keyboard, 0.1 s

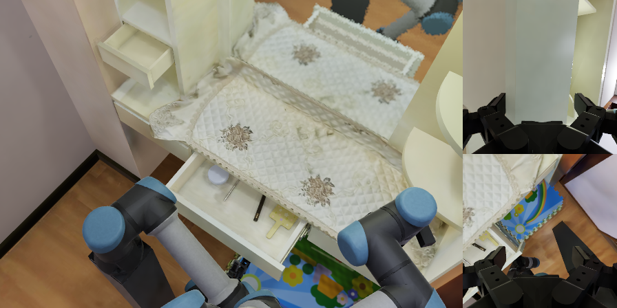R 347 1112 352, -3 100 0, 22 1 -98, 85. L 41 1554 470, 34 -74 58, -47 -67 -58, 85. Camera 1422, 0 87 49, 100 0 0

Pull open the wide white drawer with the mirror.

L> d2 w3 x1
